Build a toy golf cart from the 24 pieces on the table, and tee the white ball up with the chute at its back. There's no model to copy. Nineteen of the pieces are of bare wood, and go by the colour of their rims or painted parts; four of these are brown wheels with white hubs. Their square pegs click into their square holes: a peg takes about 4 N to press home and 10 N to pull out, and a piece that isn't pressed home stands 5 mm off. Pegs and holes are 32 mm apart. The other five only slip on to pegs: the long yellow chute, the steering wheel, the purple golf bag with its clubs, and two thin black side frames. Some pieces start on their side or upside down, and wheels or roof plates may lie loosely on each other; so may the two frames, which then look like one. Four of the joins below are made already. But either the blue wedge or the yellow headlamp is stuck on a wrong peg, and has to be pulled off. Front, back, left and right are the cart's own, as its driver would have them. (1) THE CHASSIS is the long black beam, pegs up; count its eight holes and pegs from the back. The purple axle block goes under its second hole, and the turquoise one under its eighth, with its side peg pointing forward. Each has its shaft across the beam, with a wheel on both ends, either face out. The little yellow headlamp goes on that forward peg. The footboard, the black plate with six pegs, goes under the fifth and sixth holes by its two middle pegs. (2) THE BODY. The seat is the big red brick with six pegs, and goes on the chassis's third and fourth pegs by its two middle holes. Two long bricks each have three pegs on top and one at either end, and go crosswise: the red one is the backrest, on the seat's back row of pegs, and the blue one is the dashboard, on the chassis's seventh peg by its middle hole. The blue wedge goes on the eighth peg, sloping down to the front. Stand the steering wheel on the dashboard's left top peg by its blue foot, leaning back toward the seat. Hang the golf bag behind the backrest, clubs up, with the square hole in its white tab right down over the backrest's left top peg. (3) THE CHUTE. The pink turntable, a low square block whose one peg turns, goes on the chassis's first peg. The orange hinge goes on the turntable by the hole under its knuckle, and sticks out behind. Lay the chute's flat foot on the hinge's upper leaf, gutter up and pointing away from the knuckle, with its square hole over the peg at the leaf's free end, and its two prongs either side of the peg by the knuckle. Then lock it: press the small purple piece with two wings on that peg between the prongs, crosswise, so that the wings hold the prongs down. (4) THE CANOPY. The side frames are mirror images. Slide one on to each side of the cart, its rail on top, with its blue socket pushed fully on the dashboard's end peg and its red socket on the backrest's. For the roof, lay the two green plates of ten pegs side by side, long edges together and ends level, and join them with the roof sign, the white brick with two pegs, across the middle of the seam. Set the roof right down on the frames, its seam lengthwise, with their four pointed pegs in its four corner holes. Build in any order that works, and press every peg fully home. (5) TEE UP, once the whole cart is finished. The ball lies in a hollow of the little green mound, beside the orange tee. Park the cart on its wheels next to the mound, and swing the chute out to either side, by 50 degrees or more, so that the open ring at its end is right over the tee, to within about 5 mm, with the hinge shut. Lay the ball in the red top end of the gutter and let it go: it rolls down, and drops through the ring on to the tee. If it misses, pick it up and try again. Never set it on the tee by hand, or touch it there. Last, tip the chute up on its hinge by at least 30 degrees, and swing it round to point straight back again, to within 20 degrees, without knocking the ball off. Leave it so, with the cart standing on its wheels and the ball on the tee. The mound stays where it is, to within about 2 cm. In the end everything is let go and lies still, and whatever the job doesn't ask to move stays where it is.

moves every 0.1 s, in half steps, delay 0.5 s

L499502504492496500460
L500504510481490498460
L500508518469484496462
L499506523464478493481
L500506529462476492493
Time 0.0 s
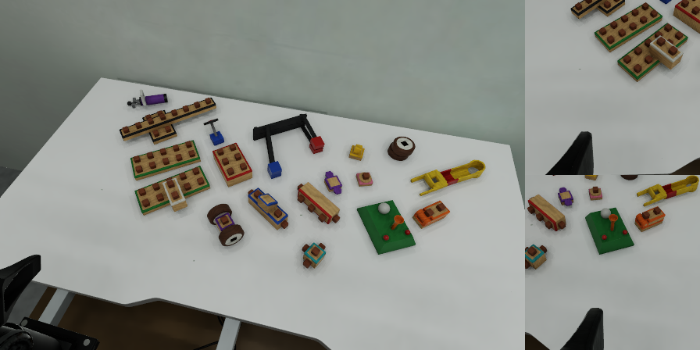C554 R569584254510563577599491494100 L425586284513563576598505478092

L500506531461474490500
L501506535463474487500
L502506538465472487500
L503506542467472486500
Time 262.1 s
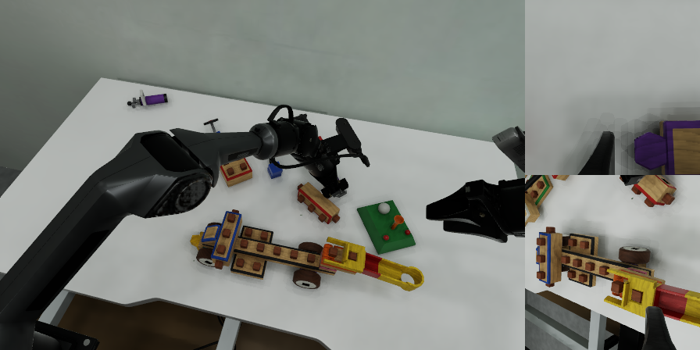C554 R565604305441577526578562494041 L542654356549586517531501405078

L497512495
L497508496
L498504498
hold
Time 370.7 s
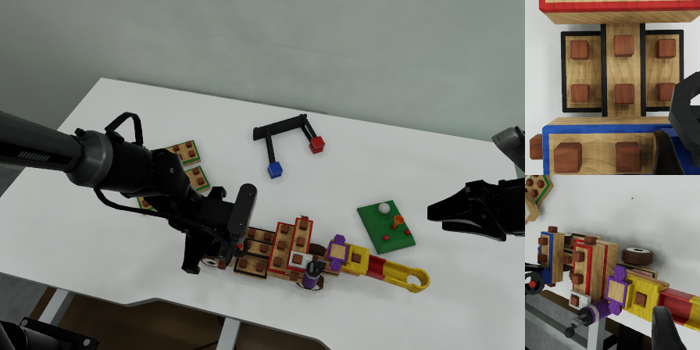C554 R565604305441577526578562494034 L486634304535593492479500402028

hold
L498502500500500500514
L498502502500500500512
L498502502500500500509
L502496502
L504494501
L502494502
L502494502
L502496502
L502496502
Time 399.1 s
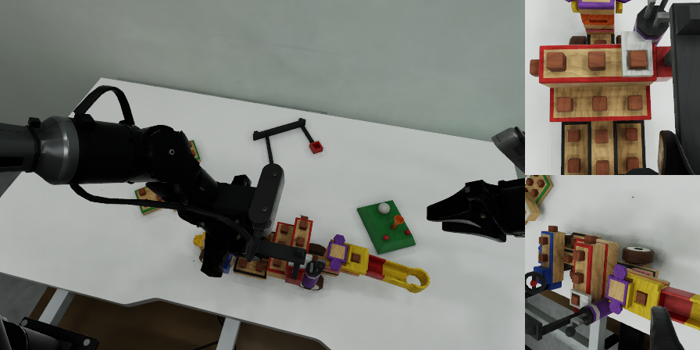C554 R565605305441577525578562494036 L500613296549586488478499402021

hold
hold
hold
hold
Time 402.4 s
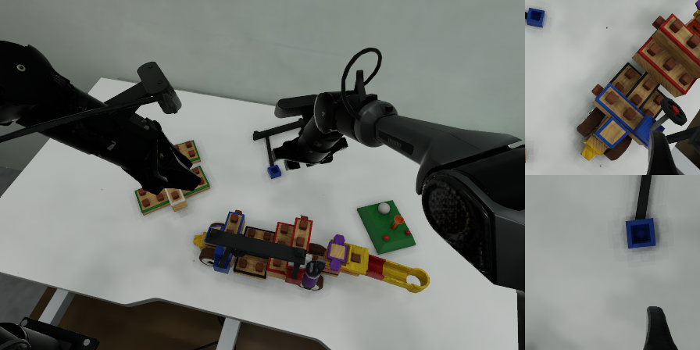C554 R516635353481594529594509532040 L475591314559580511550474417031

R484508509 L474494524478466490500
R489488506 L471496526473462489500
R489482508 L469500527471462488500
R489482506 L469502527471462488500
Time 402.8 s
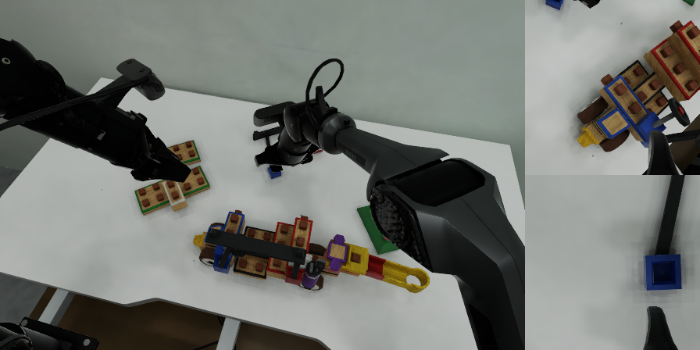C554 R510647359487594530593501537040 L471591317559580513562466430031

R489484506 L471504526471462488500
R493488504 L471504526469462488500
R494490501 L471506526469462486500
R498494500 L471510526469462486500
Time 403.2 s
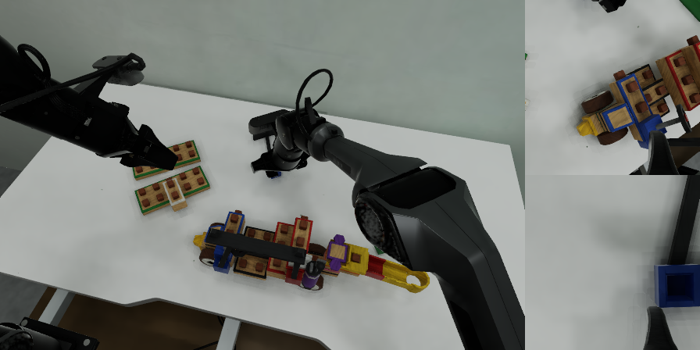C554 R509650359488595530593500537040 L465591321559579516574456449031

R498494502 L471512526469464486500
R498494502 L471514526469464486500
R498494502 L473516526468466484500
R500496502 L474522524466468484500
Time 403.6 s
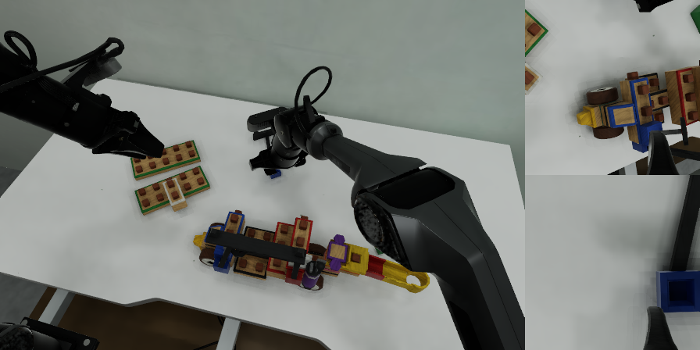C554 R508649360487594531593500537040 L458593326559579517581445478031

L478524521468472484500
L485518515475478489500
L492516512480486490500
L497516507484490491500
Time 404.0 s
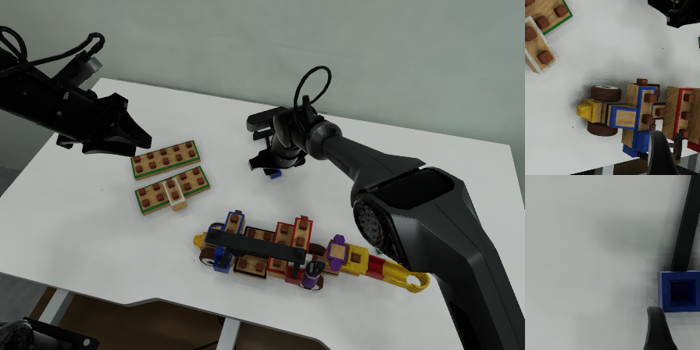C554 R508649360487594531593500537040 L452596331560579516579439505031

L499518504486494491500
L501516504488494492500
L501514504488494492500
L501512504488496492500
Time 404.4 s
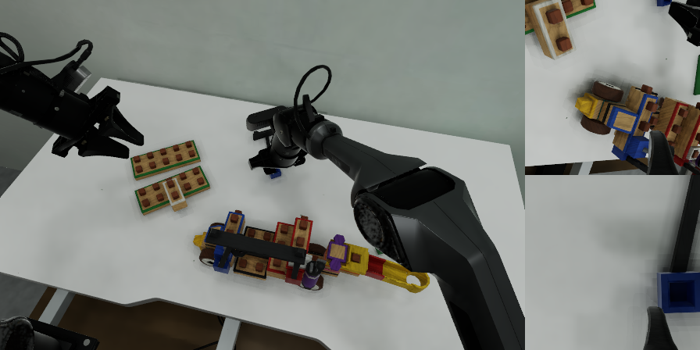C554 R508648360487594531593500537040 L448600333561578512575438523031

L501512504488496492500
L503508504491496494500
L505502503495498495500
L505498503497498495500
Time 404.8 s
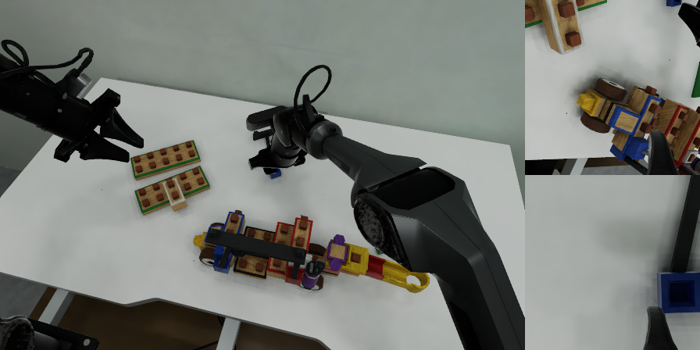C554 R508648360487594531593500537040 L448603334562578510573438528031

L504496501
L504496501
L504496501
L504496501
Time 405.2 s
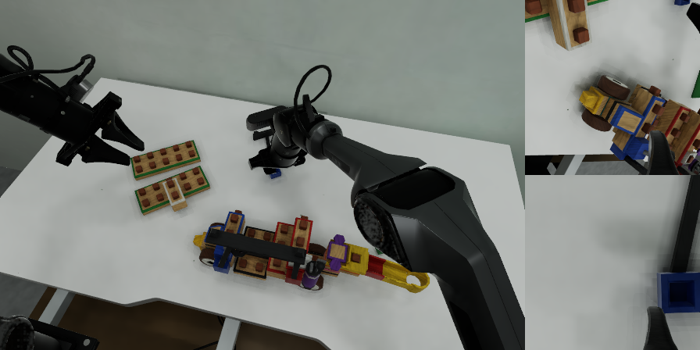C554 R508648360487594531593500537040 L447605334562578507572439533031

hold
hold
hold
hold
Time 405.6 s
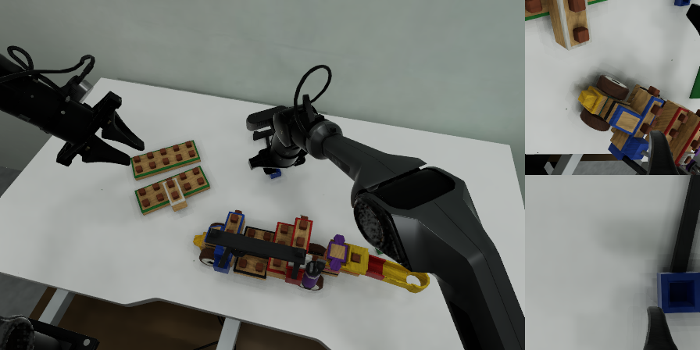C554 R508648360487594531593500537040 L447605334563577507571438534031

R497514505
R496524509
R496532511
R500538508
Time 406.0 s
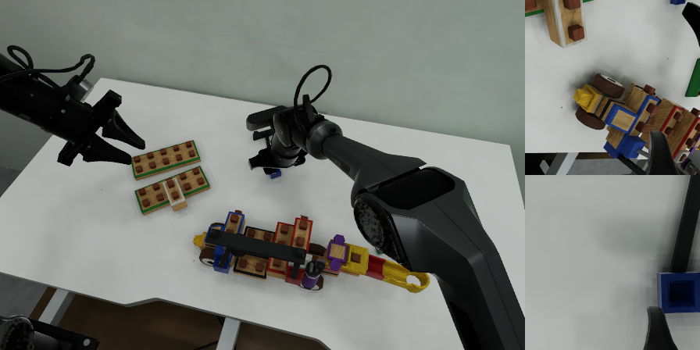C554 R508648360487594531593500537040 L448605334564576507570438534031

R499536506
R501532504
R500530502
R500530502
R500530502
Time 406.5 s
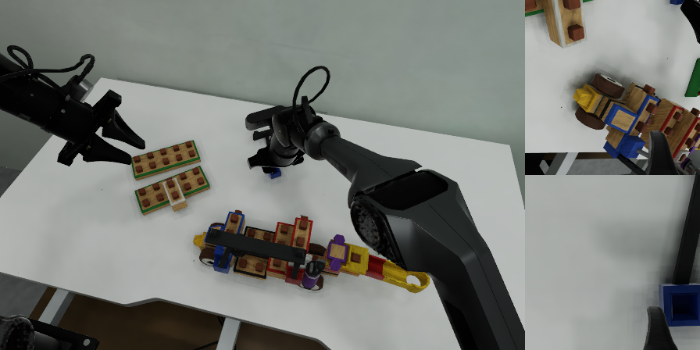C554 R507651362487594532593500537040 L448605334564576507570438534031

R502526500
R502520498
R501514496
R503512495
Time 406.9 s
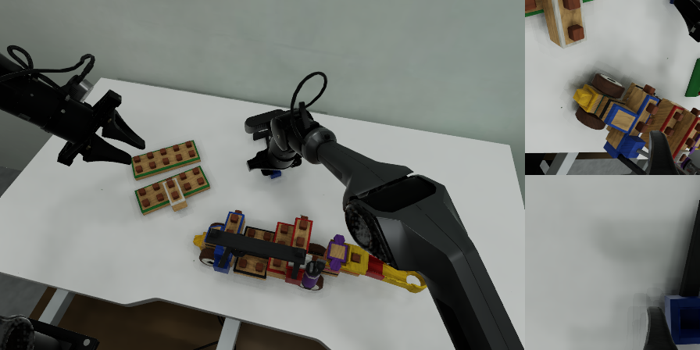C554 R506654364487594533593500537040 L448605334564576507570438534031

R503512495
R503512495
R503512495
R502508498
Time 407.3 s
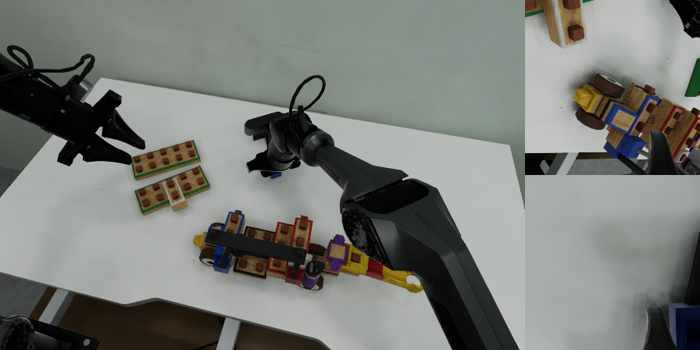C554 R506655364487594533593500537040 L448605334564576507570438534031

hold
hold
hold
R500500500500500500460
R500500500500500500460
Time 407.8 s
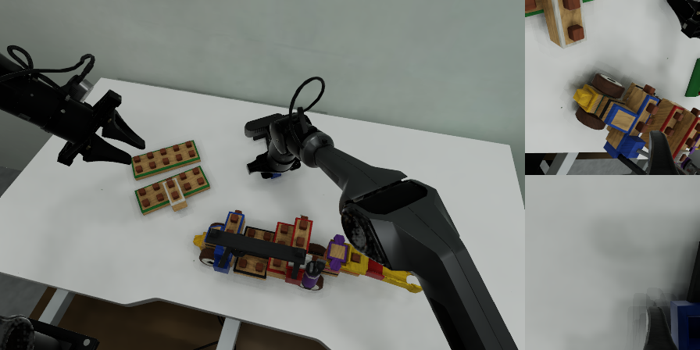C554 R507657363487594531593500537040 L448605334564576507570438534031

R500500500500500500475
R500500500500500500476
R500500500500500500476
hold
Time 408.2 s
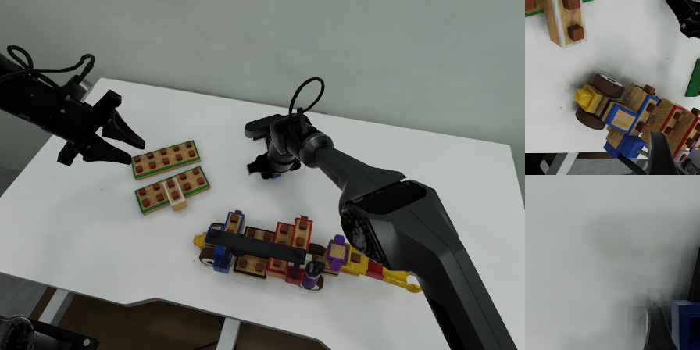C554 R506657363487594531593500538026 L448605334564576507570438534031

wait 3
R502470500 L500500500500500500505
R502440498 L500500500500500500505
R502444498
R503428493503498504490
R505422485503494505490
R508414478502490508490
R503432487504492507490
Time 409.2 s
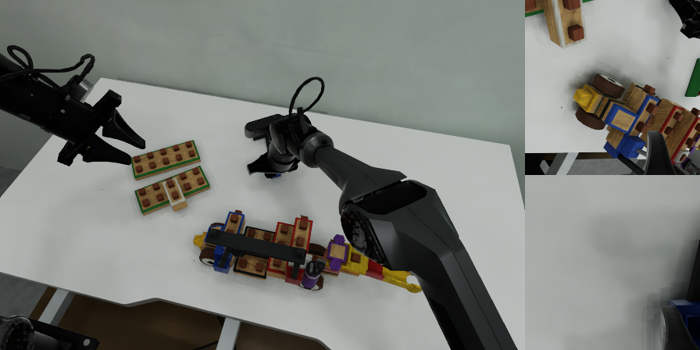C554 R507655363488595530593500538026 L448605334564576507570438534035

R510420471506486511490 L511474504502502498500
R518408447505480515490 L524450509503502493500
R519406441506476519490 L546442515505504487500
R516412448508476521490 L565444519509506482500
